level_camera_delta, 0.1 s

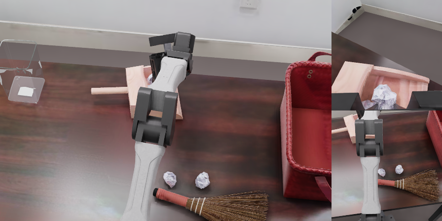R -25 1167 1134, -43 67 61, 89 18 43, 22. Camera 1196, 0 75 66, 100 0 0

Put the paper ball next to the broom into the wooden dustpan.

R505504503500505498498
